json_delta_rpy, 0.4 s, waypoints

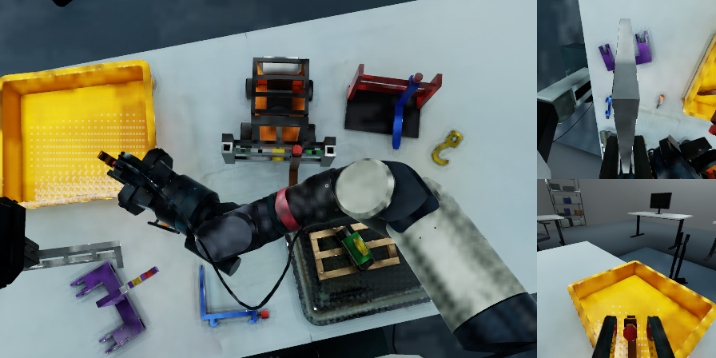R 407 247 206, 66 72 -21, 74 -67 1, 28. L 267 365 325, -28 -18 -94, 96 4 -29, 10. Camera 172 24 992, 20 -4 -98, -19 -98 0

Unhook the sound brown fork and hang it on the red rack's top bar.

{"right": {"position": {"x": -2.9, "y": -2.4, "z": 5.4}, "rotation": {"roll": 0.4, "pitch": 0.3, "yaw": -0.1}, "grip": 0.63}, "left": {"position": {"x": 0.1, "y": 0.0, "z": -0.2}, "rotation": {"roll": 0.1, "pitch": -0.1, "yaw": 0.0}, "grip": 0.00}}
